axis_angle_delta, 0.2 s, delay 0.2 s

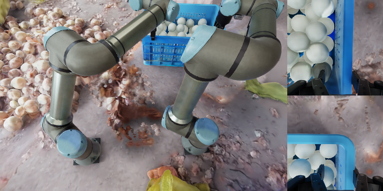R 540 -493 262, -1 0 -100, -98 18 1, 53. L 602 -129 260, -1 1 -100, -98 19 2, 53. Camera -184 -12 923, 49 -3 -87, -9 -100 -2

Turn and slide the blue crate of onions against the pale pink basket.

right position: -0.2 0.1 0.1; rotation: -0.16 -0.99 0.04 0.4; gripper: 5.3
left position: -0.1 0.1 0.0; gripper: 5.2
